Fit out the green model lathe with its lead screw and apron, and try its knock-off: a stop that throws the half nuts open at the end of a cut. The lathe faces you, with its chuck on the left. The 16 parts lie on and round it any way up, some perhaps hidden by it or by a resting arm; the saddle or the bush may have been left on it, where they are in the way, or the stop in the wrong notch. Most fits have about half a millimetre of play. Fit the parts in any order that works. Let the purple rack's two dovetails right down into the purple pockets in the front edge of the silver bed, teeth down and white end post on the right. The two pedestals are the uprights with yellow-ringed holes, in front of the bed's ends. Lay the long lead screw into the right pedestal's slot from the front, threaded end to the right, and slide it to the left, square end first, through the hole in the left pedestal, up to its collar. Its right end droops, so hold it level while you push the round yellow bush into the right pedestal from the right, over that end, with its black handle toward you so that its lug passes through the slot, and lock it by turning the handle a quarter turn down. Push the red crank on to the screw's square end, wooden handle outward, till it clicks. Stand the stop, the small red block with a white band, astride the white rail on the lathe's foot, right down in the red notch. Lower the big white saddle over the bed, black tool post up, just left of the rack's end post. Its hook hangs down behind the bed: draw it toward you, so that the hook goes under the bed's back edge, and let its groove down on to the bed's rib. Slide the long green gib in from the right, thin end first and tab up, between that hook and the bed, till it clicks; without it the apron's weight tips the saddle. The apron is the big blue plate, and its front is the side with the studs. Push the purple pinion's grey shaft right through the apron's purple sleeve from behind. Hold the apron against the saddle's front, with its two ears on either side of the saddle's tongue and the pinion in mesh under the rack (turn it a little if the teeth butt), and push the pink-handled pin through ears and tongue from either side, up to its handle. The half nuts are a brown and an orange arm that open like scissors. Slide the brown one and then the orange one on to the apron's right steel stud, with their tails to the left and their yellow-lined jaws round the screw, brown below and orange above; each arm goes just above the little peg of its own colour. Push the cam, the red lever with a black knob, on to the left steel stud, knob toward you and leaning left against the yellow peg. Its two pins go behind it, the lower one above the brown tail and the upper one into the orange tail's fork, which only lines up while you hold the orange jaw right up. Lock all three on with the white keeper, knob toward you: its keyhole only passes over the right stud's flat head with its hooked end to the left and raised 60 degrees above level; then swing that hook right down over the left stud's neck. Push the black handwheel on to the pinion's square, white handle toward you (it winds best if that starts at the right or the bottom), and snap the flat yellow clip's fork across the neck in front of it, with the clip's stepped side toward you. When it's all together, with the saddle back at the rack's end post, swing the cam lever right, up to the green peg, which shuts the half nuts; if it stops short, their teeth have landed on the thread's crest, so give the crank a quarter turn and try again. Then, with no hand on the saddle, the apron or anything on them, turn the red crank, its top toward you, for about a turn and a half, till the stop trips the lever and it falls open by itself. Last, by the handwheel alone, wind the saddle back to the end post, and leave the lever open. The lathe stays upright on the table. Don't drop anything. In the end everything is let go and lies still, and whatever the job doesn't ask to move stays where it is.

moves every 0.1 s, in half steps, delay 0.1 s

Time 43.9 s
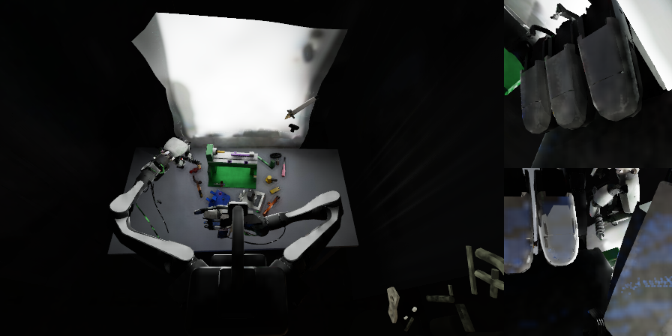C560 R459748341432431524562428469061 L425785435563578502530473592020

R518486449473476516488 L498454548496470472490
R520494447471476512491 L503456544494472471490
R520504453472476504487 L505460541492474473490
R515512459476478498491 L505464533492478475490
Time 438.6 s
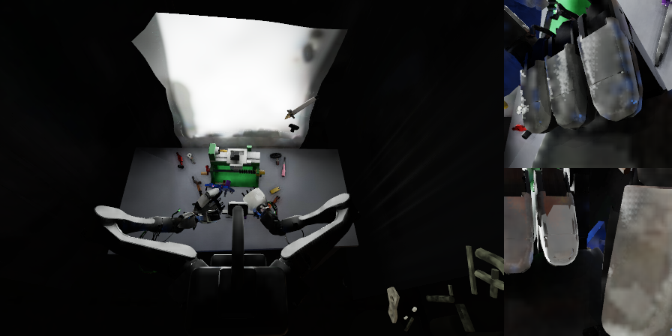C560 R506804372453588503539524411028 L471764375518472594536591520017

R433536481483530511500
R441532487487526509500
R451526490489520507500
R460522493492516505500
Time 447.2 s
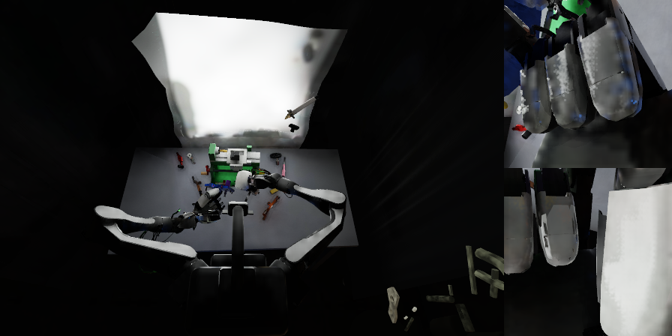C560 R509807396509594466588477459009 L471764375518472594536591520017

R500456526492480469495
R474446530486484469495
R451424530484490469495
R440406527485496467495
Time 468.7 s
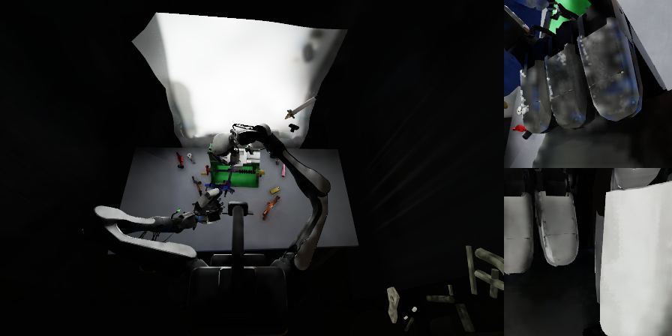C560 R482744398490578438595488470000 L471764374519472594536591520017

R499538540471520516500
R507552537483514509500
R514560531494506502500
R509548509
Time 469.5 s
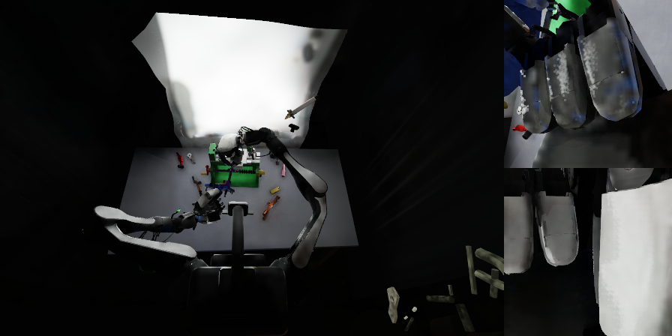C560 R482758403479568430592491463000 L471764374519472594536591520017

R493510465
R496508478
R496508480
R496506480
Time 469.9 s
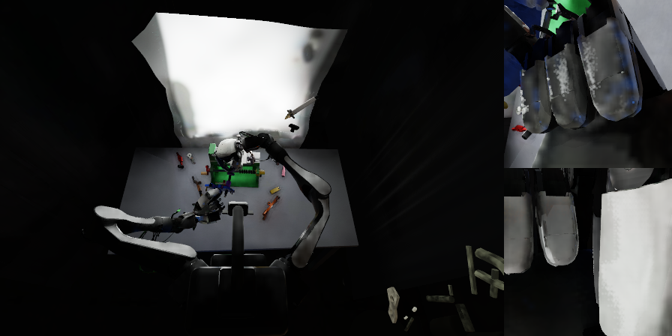C560 R481760398479568430592491463000 L472764374519472594536591520017

R496506478
R497506486
R497506488
R499506488
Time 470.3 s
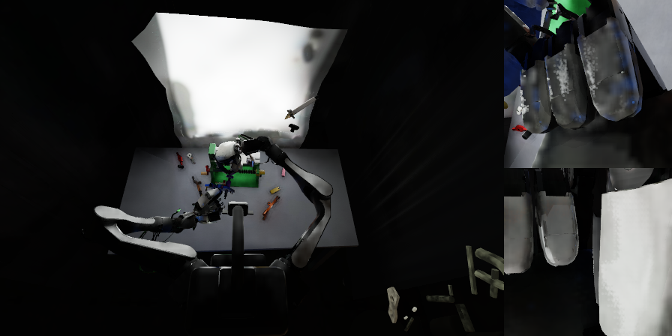C560 R481761395479568430593491463000 L471764374519472594536591520017

R497504484
R497504482
R497504486
R499504492
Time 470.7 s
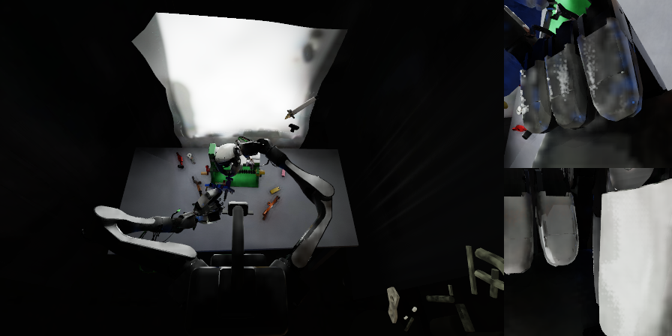C560 R480761392479568430593491463000 L471764374519472594536591520017

hold
hold
hold
R503492512 L508496471498498504490
R506482527 L514490443493494510490
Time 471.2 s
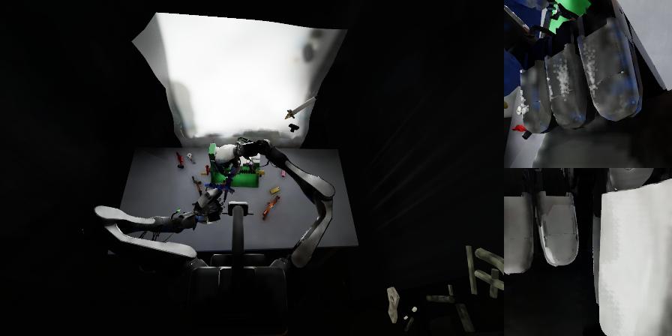C560 R480762392479568430593491463000 L471764374518471594534592521017

R507476537 L522488421489494511490
R504482526 L516490447492498503490
R510476521504502498500 L527510462489494511490
R522470522508502497500 L539532467484488523490
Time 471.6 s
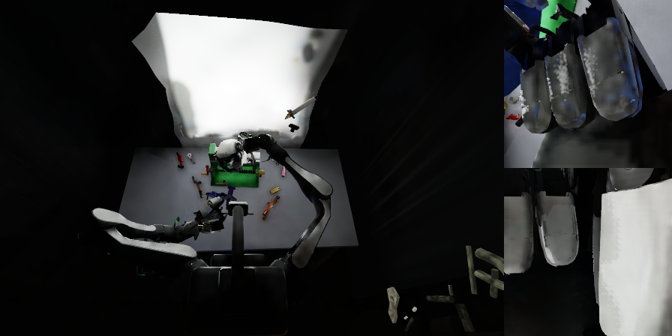C560 R482759398479569431592490463000 L474764364518478596524595518017

R515474515506500498500 L536524473483488511490
R518492501512502499524 L545526493486498503490
R527508490520504498524 L536536527492498505490
R536514481522504496520 L526546552493494510490
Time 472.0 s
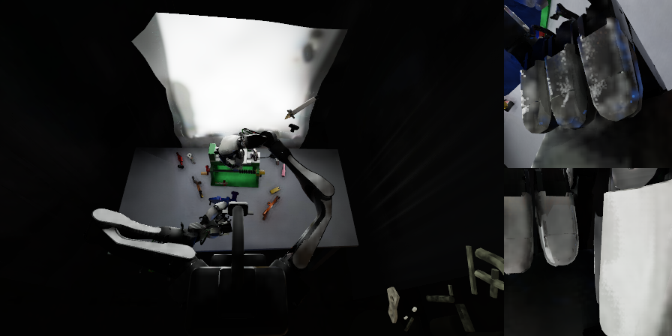C560 R486756400479576438591492460009 L479771363511489599515599509017

R523508482514502497513 L523530536496498506490
R525510494514502497534 L523528538496498502490
R534518505520502496532 L522536546496500504490
R542524505523502494525 L523544560496498504490
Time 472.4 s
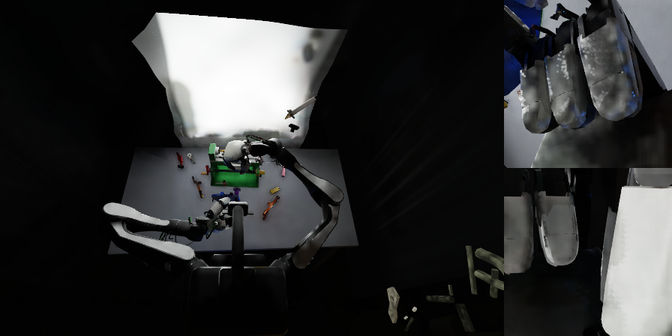C560 R492759398481583448590494458033 L482778371510494599509599505017

R528514502514502497515 L517526541
R527518508512502495535 L517524541498500502490
R536524521519502493532 L518534548496500504490
R544530526523504492524 L517540564498496504490
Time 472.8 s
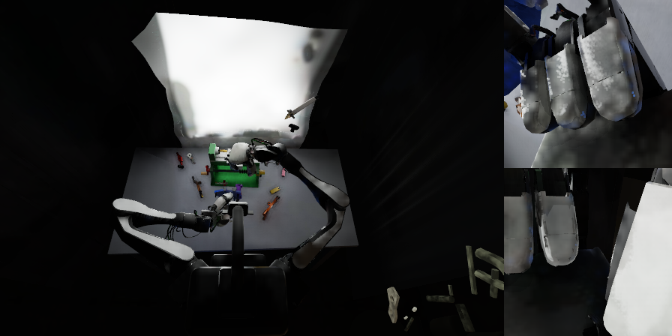C560 R498763401484590459590495456058 L484785380508497600506600502017

R533520517512504495515 L513524543
R530518522510502495528 L515526543498500500490
R537524535517502491526 L518532552496500502490
R547532544519504489518 L519538566
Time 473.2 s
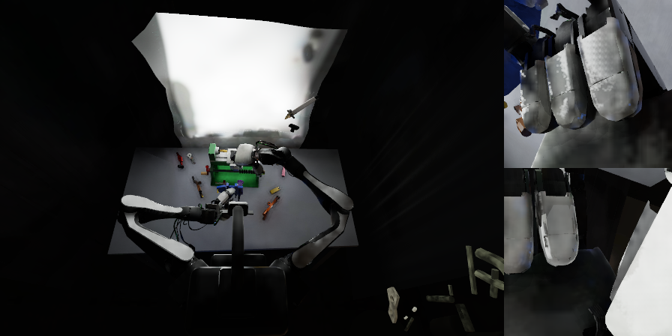C560 R505768406489595470589496455081 L486791389506500600502600500017

R534522529510504495511 L513522545
R530520530508504495507 L513524543498498500490
R533524543515502493506 L514532551496498502490
R540530549515502491505 L517536566498498502490
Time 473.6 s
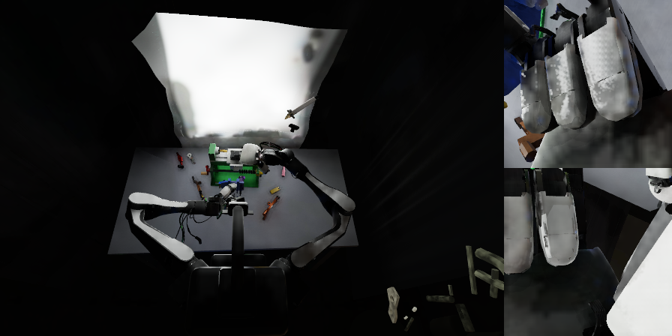C560 R512772413494598481588496453088 L487797398505502600500600498017

R528520532508504495500 L512522547
R527520536508504495500 L508506521
R530524549515502493500 L508498505
R536530551513502493500 L508498501
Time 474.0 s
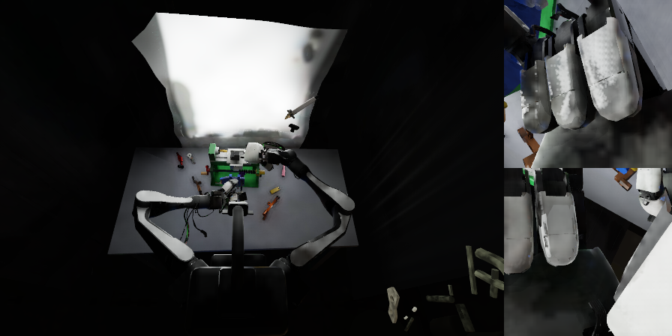C560 R518777421499599489588496453089 L488801404503502600499600498017

R525520534506504496500 L508496501
R518514527504504496500 L508496501
R514512527506502496500 L506498500
R514514525506502496500 L504498500
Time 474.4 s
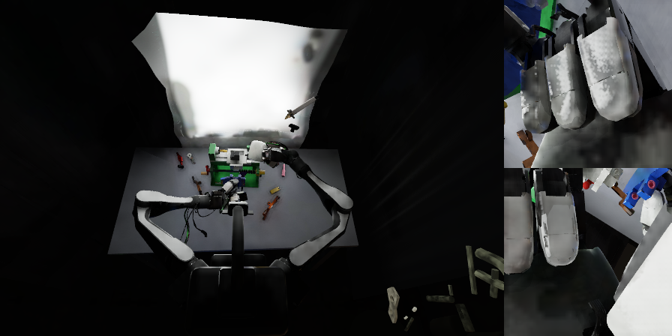C560 R522780428502600495587496451089 L489800404504502600500600498017

R514512523506502496500
R511510519
R507508515502502498500
R507506515502502498500
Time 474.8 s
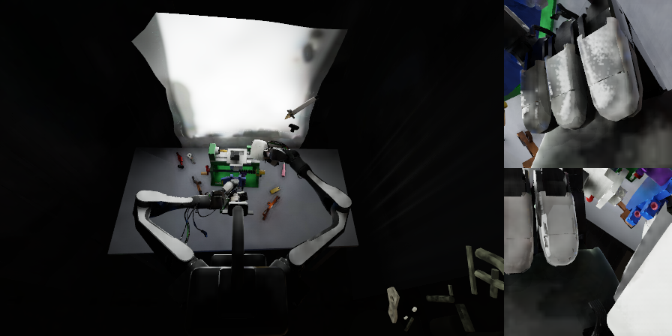C560 R525782431504600498587495450089 L489800404504502600500600498017

R507506513504500498500
R507506513
R507506511502502498500
R503504508
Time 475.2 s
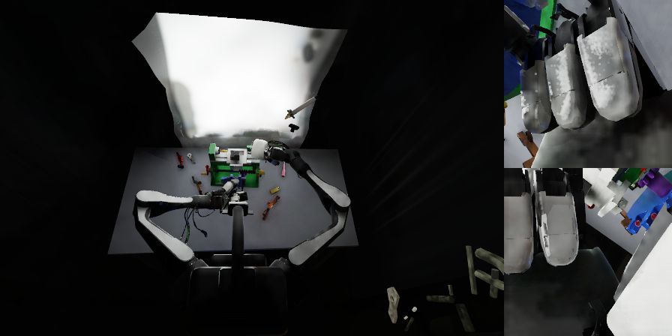C560 R526783433505600500586495450089 L489800404504502600500600498017

R500502504
hold
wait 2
L499500508
L501500516
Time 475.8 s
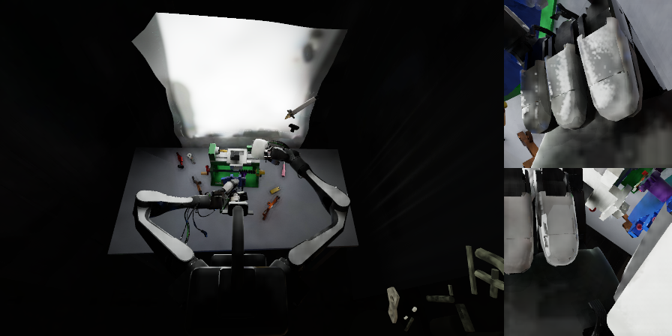C560 R526784434506600500586495449089 L489800405505502600500600498017

L501502518500498498490
L499502518
L501502514
L501500516500498498490
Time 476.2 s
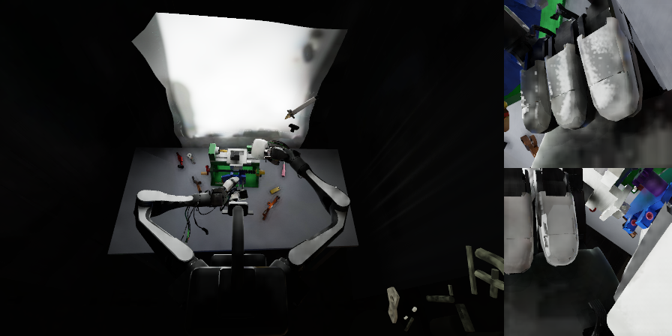C560 R526784434506600500586495449089 L489800408504502600501600498017

L501500514
L501502508
hold
hold
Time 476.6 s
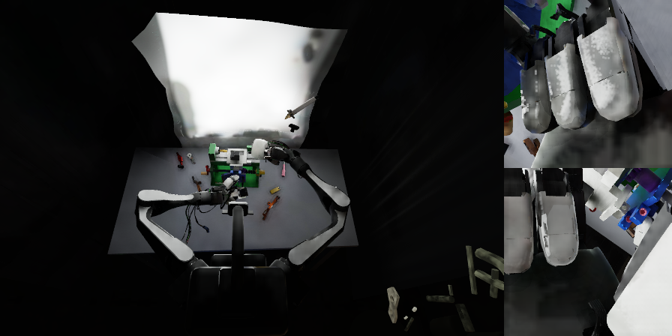C560 R526784434506600500586495449089 L489800410503501600501600499016

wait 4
L498500504500498502490
L497500510
L499500510
L501498508
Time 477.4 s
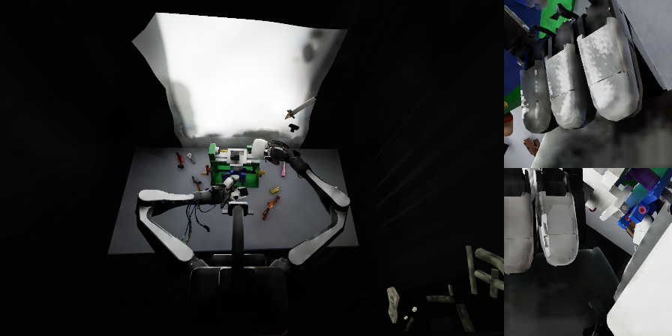C560 R526784434506600500586495449089 L489800411503501600501600499017

L500498504
L500498504
L496500504
L492500505
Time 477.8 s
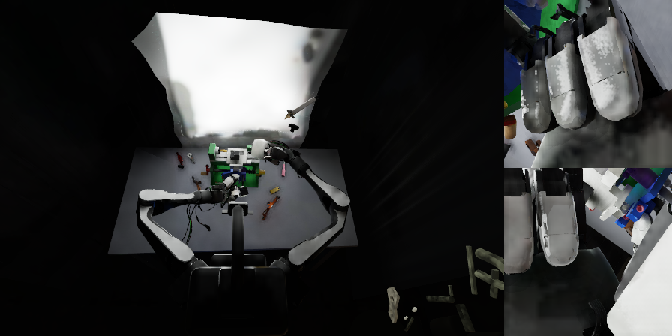C560 R526784434506600500586495449089 L489800412503501600501600499016

L492500503
L492502503
L496502504
L500502502
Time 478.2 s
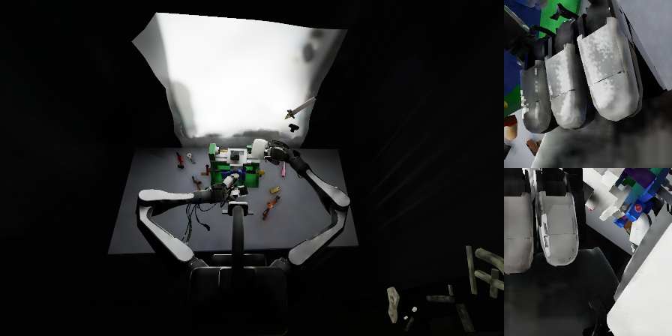C560 R526784434506600500586495449089 L489800412503501600501600499016

L502500504
L502500506
L501498512
L501498514
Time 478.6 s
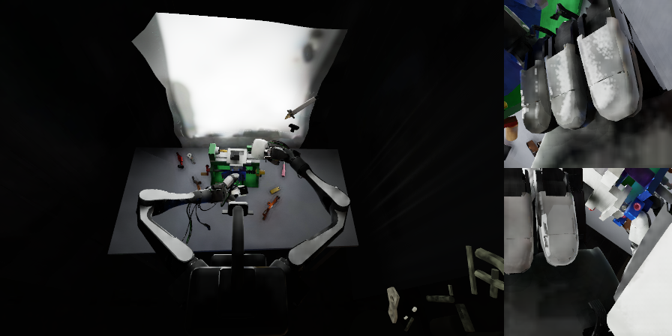C560 R526784434506600500586495449089 L489800413503502600501600498016

L499498516
L499500512
L500500506
hold
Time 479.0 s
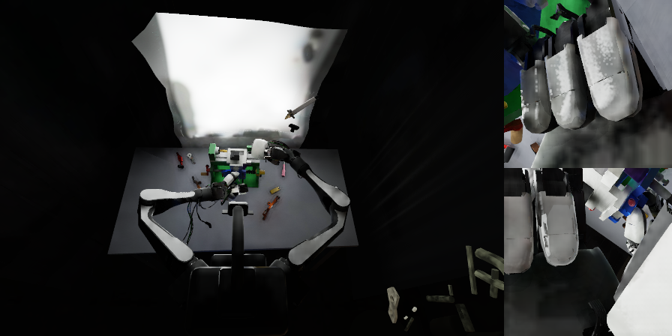C560 R526784434506600500586495449089 L489800415503501600501600499016

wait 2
L496494502
L492488501500502500490
L486490501
L480494500
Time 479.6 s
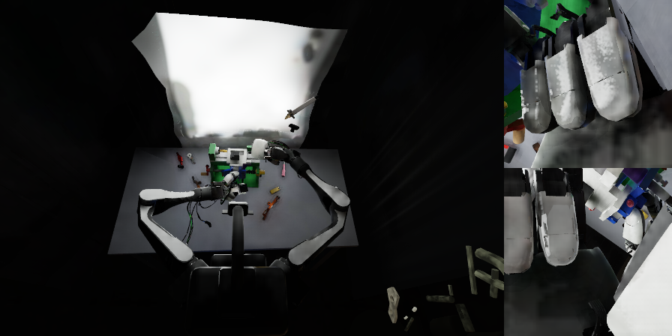C560 R526784434506600500586495449089 L489799415504502600501600498016

L484496501
L494496506
L504496506
L512496505
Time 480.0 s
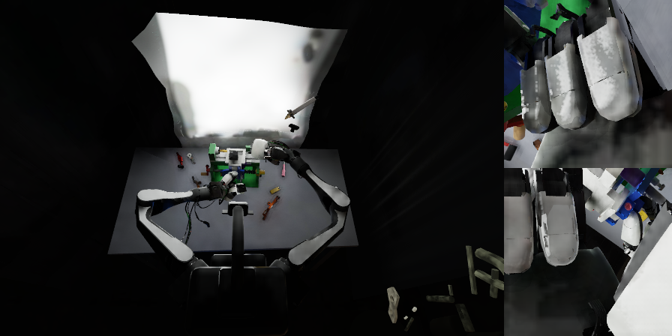C560 R526784434506600500586495449089 L487800415504502600500600498016

L516496503
L516496501
L512494501
L508494501
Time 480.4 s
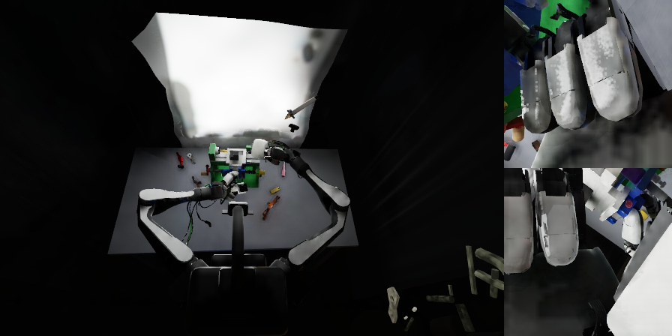C560 R526784434506600500586495449089 L489800415503502600500600498016

L506494500
L506494500
L506494502
L504496502
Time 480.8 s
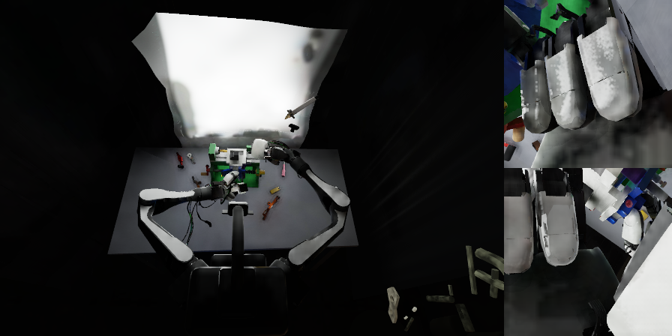C560 R526784434506600500586495449089 L489800415503502600500600498016

L504496500
L504496500
L504496502
L502498502
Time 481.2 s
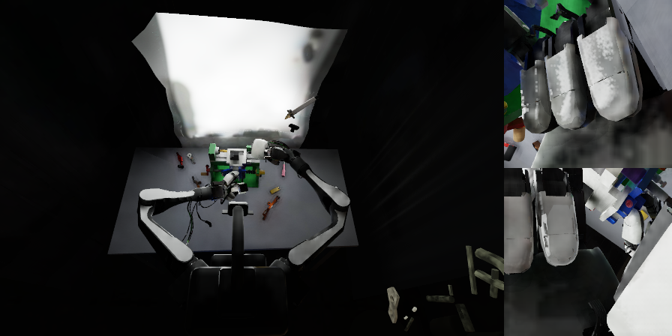C560 R526784434506600500586495449089 L489799415503502600500600498016

hold
hold
hold
hold
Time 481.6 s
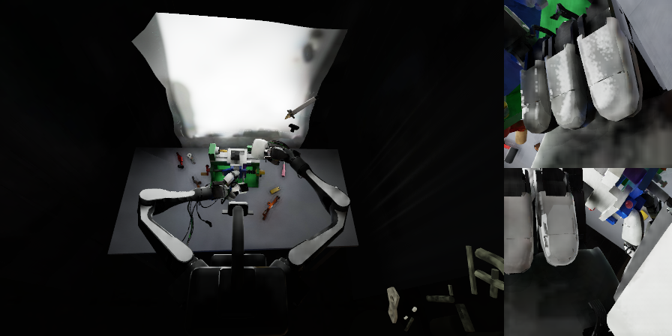C560 R526784434506600500586495449089 L490799415504501600501600499016

hold
L500502500
L502502498
L502502498
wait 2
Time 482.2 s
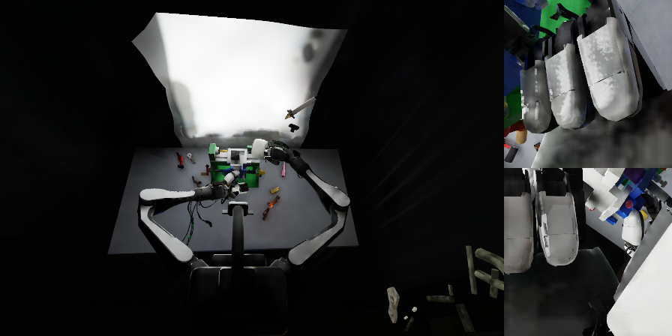C560 R526784434506600500586495449089 L490799415503501600501600499016

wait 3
R525496486504510494500
R553492470509518489500
R551490470511516491500
R551492466519512493484
R557492460527512492484
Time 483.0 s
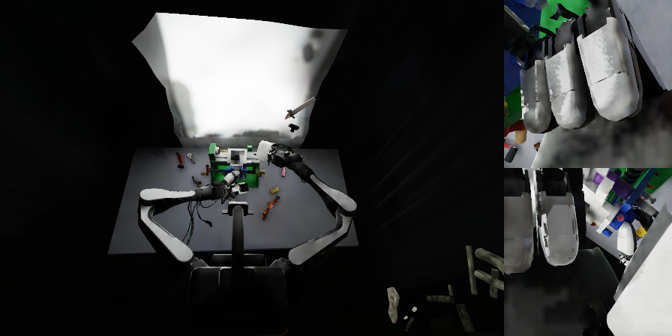C560 R536782430513599508579494439088 L490799415503501600501600499016

R539494465518508495490
R536502471523498494476
R538510473531492490480
R548522480531486488469
